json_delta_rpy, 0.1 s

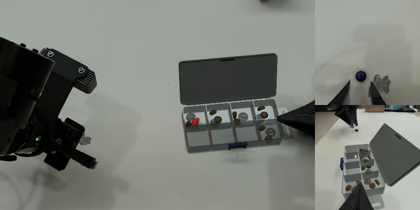R 354 -184 29, 9 97 -23, 100 -9 0, 0. L 333 122 29, 38 -24 -89, -53 -85 0, 26. Camera 5 0 695, 49 -1 -87, -1 -100 0

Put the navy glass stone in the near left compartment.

{"left": {"position": {"x": 0.8, "y": -0.8, "z": -5.0}, "grip": 0.30}}
